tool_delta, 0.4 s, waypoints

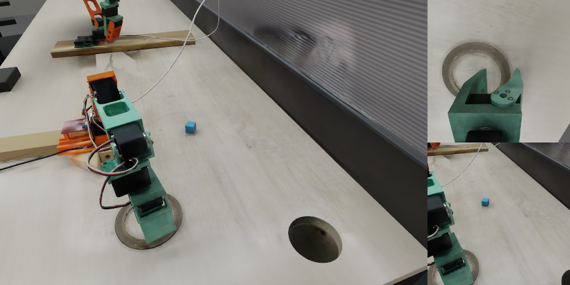R -87 326 222, 3 100 -5, 50 -6 -86, 34. Camera 356, -1 63 78, 100 1 0

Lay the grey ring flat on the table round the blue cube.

R497502502499500500499
